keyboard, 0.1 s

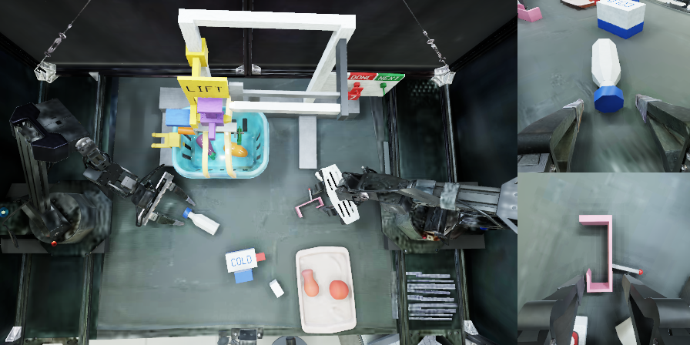R 203 868 45, -24 97 -8, -38 -2 92, 38. L -180 883 14, 84 26 -47, -49 1 -87, 54. Camera 899, 3 99 14, 100 -3 0

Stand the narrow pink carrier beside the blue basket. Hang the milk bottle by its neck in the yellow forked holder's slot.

R> a1 f2 x1
